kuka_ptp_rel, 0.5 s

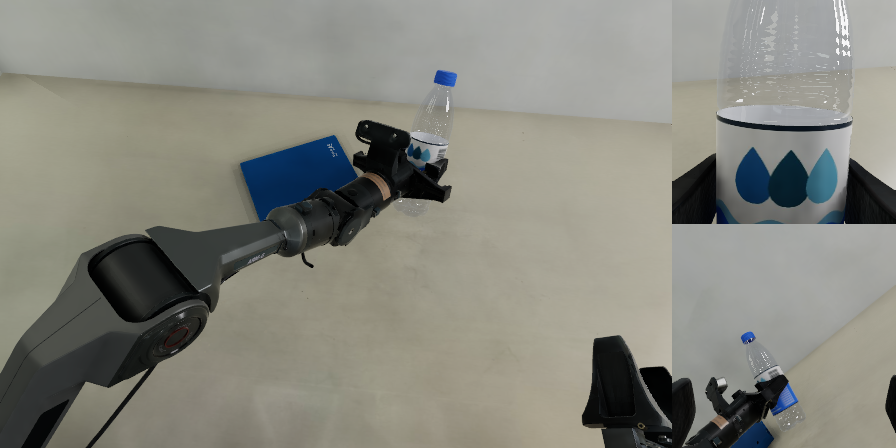R joints -5 1 -1 33 7 10, 188 -295 240, 100 0 -3, -2 -74 -67, 99. L joints -42 145 -105 -6 -17 -10, 528 -138 91, 74 -59 -33, -54 -80 25, 61. Camera 87 -39 622, 50 5 -86, 10 -100 0

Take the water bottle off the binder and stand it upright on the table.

L: PTP_REL {A1 -7.21, A2 13.92, A3 -7.28, A4 3.94, A5 -19.74, A6 6.47}
L: GRIP(20.2)
